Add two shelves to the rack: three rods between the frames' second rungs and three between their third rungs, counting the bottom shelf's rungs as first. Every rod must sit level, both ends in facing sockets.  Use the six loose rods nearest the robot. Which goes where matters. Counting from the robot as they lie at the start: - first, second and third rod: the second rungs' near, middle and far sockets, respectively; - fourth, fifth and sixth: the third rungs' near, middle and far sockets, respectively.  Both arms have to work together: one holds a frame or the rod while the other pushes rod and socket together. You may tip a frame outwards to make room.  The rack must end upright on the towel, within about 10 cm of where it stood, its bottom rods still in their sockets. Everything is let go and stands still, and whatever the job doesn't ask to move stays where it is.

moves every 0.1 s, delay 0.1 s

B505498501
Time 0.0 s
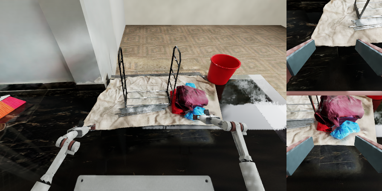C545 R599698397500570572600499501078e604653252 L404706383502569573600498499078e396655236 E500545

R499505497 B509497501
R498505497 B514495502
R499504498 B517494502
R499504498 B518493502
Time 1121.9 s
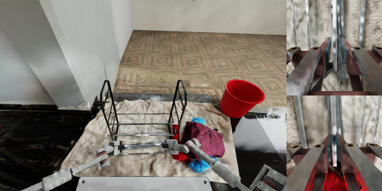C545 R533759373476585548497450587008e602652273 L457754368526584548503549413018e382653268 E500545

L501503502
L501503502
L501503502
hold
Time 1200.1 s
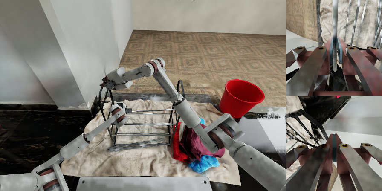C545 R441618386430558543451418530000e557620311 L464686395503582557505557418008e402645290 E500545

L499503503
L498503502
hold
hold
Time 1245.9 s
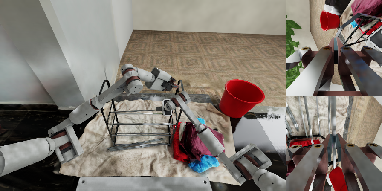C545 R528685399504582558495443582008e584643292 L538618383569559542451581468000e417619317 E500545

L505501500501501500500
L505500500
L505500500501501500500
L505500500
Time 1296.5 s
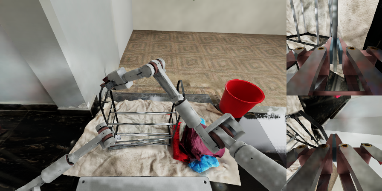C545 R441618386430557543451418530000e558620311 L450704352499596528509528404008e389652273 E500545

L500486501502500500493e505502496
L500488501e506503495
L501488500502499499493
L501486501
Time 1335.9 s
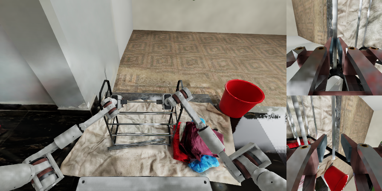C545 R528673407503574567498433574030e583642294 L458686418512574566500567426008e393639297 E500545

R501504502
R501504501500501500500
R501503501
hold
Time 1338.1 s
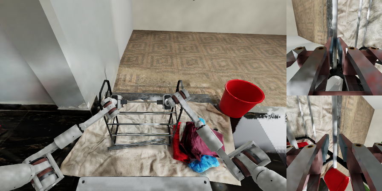C545 R530681413504574567499433574021e583641295 L458686418512574566500567426008e393639297 E500545

R500503503
R501503503
R501503502
R500503502
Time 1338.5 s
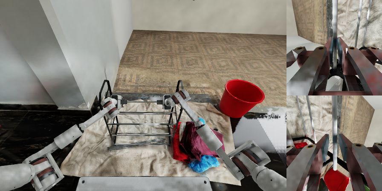C545 R530682414504574567499433574021e583641295 L458686418512574566500567426008e393639297 E500545

R500502502
hold
hold
hold
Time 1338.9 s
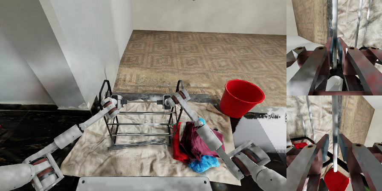C545 R530683415504574567499433574021e583641295 L458686418512574566500567426008e393639297 E500545

hold
R500499500500501500495
R500498500500501500495
R500497499500500500495
R500497499
R500499500500500500495
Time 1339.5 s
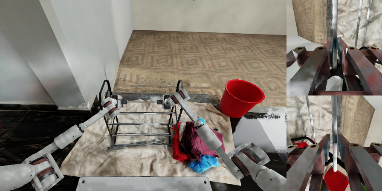C545 R530682415504574567499433574015e582641295 L458686418512574566500567426008e393639297 E500545

R500500500500500500495
R500500499500500500495
R500500500500500500495
R500500500500500500495
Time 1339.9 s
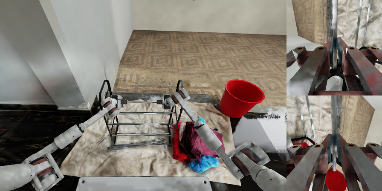C545 R529682414504574567499433574008e582641295 L458686418512574566500567426008e393639297 E500545

R501500500500500500495
R500500500500500500495
R500500500500500500508
hold
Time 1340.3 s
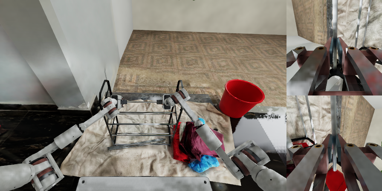C545 R529682415504574567500433574008e582641295 L458686418512574566500567426008e393639297 E500545

hold
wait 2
L500500500500500499514
L500500500500500499511
L500500500500500500509
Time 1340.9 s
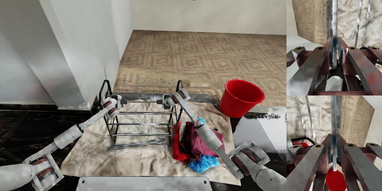C545 R529682415504574567500433574008e582641295 L458687418513574566501567426017e393639297 E500545

hold
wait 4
L499496496
L498491492
L498490491
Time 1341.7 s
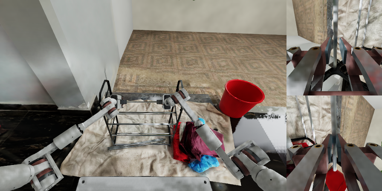C545 R529682415504574567500433574008e582641295 L458684417513574567501567426018e392640297 E500545

L499490491
L499493493
L500492493501501500493
L500490492501501500493
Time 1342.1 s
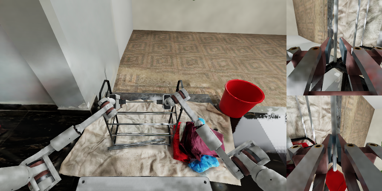C545 R529682415504574567500433574008e582641295 L457681414513573567501567426016e391640295 E500545

L501489491500501500495
L501488492
L501488492
L501490493500501500500
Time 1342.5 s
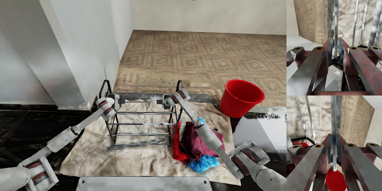C545 R529682415504574567500433574008e582641295 L457676410513573567501567426011e389641294 E500545

L502490493501502500500
L503489493501503500500
L503489493
L503488494500502500500
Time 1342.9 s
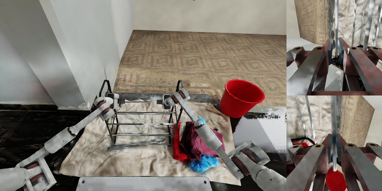C545 R529682415504574567500433574008e582641295 L458671407515573567499568426011e387641294 E500545

L504487494501503500500
L503487494
L503488493500502500500
L503492496
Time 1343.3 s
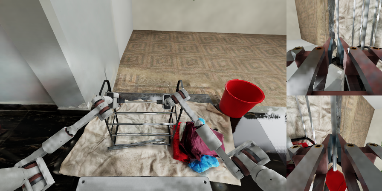C545 R529682415504574567500433574008e582641295 L460666404518573566496568427011e386640294 E500545

L502492496501502499500
L503489494501503500500
L503488494
L504488494501502500500
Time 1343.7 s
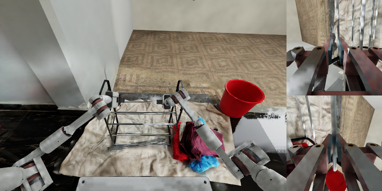C545 R529682415504574567500433574008e582641295 L461662402520572566494569427011e385640295 E500545

L504488494501503499500
L504488493500503500500
L503487493500503500500
L503490496
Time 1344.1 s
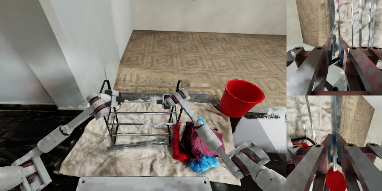C545 R529682415504574567500433574008e582641295 L463657399523572566492569428011e384639296 E500545

L503491496501502500500
L504489495
L504488494501502500500
L505487494501503500500e495495505
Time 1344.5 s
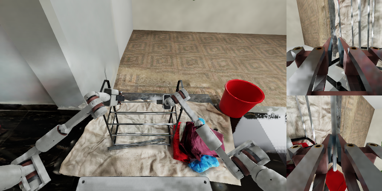C545 R529682415504574567500433574008e582641295 L464653397525571566490570429011e384638297 E500545

L505487494500503500500e495495505
L504487494501503500500
L504487494501503499500
L502492496
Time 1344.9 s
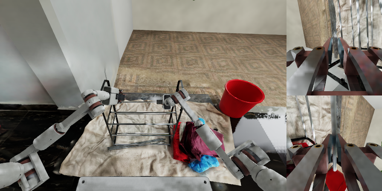C545 R529682415504574567500433574008e582641295 L466648394528570565487570430011e383637298 E500545

L504492497501502500489
L508490496501504500489
L509489497501504500500
L508489497501504500500
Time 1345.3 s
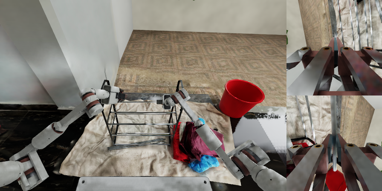C545 R529682415504574567500433574008e582641295 L468644393531569565484571432000e382636300 E500545

L509489496501504500500
L509488497501504500500
L509488497501504500500
L505493498
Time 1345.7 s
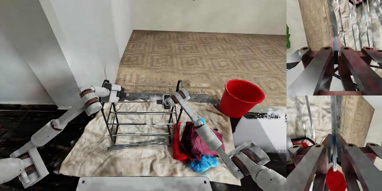C545 R529682415504574567500433574008e582641295 L472639392535569564480572433000e383634302 E500545

L506494499501503500500
L509492498501504500500
L511490498501505499500
L511490498501505499500
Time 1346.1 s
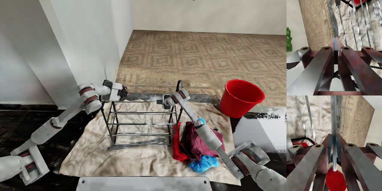C545 R529682415504574567500433574008e582641295 L475637391538568562476573435000e383632304 E500545

L510491499501504500500e507498504
L511491499501505500500e507498504
L512490498501505500500
L507492499501503500500
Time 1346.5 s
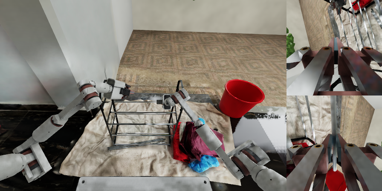C545 R529682415504574567500433574008e582641295 L480632390543567561472574438000e385631305 E500545

L508492499501503500500
L510492498501504500500
L511490499501505499500
L511490499501505499500
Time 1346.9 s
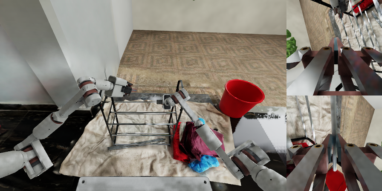C545 R529682415504574567500433574008e582641295 L484629389547566559469575441000e386629308 E500545

L510490498501504500500
L511490498501504500500
L511490499501505500500
L508493499501504500500
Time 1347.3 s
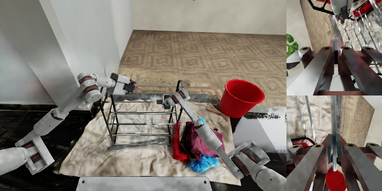C545 R529682415504574567500433574008e582641295 L489625388551565556465575444000e387627310 E500545

L508493499501503500500
L510492498501504500500
L511491499501505500500
L511491499501505500500
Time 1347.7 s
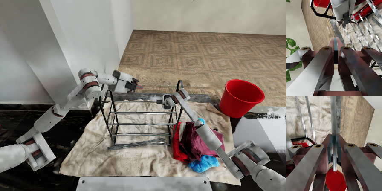C545 R529682415504574567500433574008e582641295 L493622387554564554462576448000e388624312 E500545

L511490499501505499500
L511490499501504499500
L510491499501504500500
L508493498501504500500
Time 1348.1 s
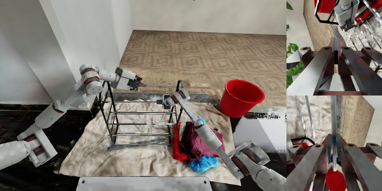C545 R529682415504574567500433574008e582641295 L497618387558563551459577451000e389622315 E500545

L509495499501503500500
L512496500501504500500
L514495500501505500500
L513495500501505500500
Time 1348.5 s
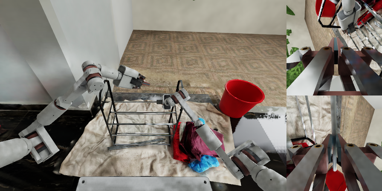C545 R529682415504574567500433574008e582641295 L502616387561563548456578455000e391620317 E500545

L513495500501505500500
L513496500501504500500
L509497500e507500501
L510499500501503499500
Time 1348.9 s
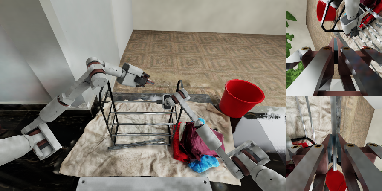C545 R529682415504574567500433574008e582641295 L507614386564562545454578459000e393618318 E500545

L513500500501504499500
L513502501501504500500
L514502501501504500500
L514501502501504500500
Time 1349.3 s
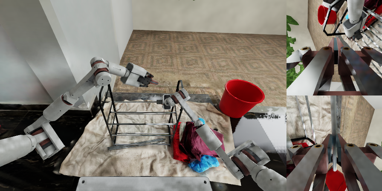C545 R529682415504574567500433574008e582641295 L512615387567561542452579462000e396618319 E500545

L514501501501504500500
L510501501
L510501501500503500500
L513501501500504500500
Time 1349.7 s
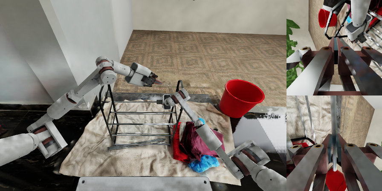C545 R529682415504574567500433574008e582641295 L517616387569560539450580466000e399616320 E500545

L514501501501504500500e512500500
L514501501501504500500e512501499
L514502501500503499500
L514502501501503499500
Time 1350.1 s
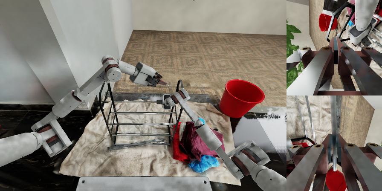C545 R529682415504574567500433574008e582641295 L524616387572560536448580469000e403616320 E500545

L510501501501503500500
L510501501500503500500
L513501501501504500500
L514501501501504500500
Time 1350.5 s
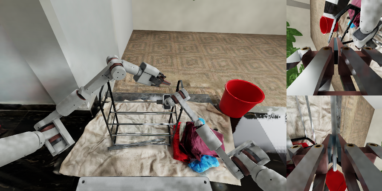C545 R529682415504574567500433574008e582641295 L528617388574559533447581473000e406614321 E500545

L514501501501503500500
L513501501501503500500
L512501501501504500500
L511501501500503500500
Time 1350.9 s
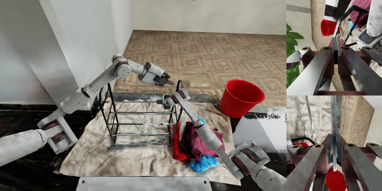C545 R529682415504574567500433574008e582641295 L534617388575559530446581477000e409612322 E500545

L509501501500502500500
L509500500501503500500e501493504
L508501500e500493504
L506501501500502500500
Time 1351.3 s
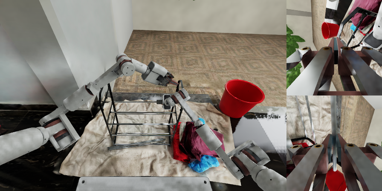C545 R529682415504574567500433574008e582641295 L538617388577558527445581480000e411610323 E500545

L506501501
L506500501501501500500
L505500500501502500500
L505500500
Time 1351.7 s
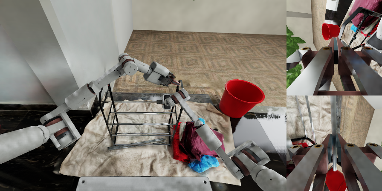C545 R529682415504574567500433574008e582641295 L540618389577558526445581481000e412609324 E500545

L504500501
L504500500500501500500
L504500500
L504501500501501500500
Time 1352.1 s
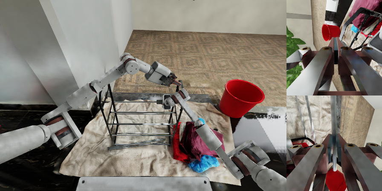C545 R529682415504574567500433574008e582641295 L542618389577558525444581482000e413608325 E500545

L504501500
L504500501500501500500e499494503
L504500501500502500500e498493504
L503500501
